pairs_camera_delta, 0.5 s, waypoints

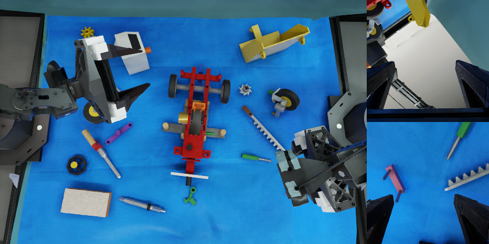R 252 107 538, -13 28 95, -24 -94 25, 62. L -88 -104 492, 75 -39 54, -17 -90 -41, 62. Camera 657, 1 -23 -97

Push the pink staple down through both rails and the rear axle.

R: position x=+19 y=+33 z=+20 rotation rx=+2.7 ry=+0.0 rz=-13.8 grip=+1 | L: position x=+11 y=-7 z=-14 rotation rx=-12.5 ry=+5.9 rz=-5.3 grip=+1
